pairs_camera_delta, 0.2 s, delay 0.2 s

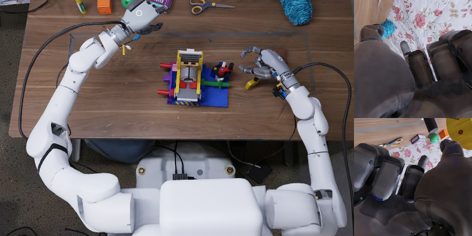R 239 -206 1206, -76 -1 65, -20 95 -22, 31, tips -58 -148 230, -56 -186 230, -25 -142 130, -7 -151 124, 12 -154 121. L -51 -359 1174, 36 -32 88, 39 -80 -45, 37, tips -55 142 227, -56 189 228, -20 146 129, -1 148 123, 18 153 118. Camera 1279, 0 -29 -96

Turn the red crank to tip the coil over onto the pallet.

R: position x=-6 y=-1 z=+7 rotation rx=-2.0 ry=-8.1 rz=+4.3 grip=+3 thumb thumb_x=+0 thumb_y=-1 thumb_z=+0 index index_x=+0 index_y=+0 index_z=+0 | L: position x=+0 y=+0 z=+0 grip=+1 thumb thumb_x=+0 thumb_y=+1 thumb_z=+0 index index_x=+0 index_y=+0 index_z=+0
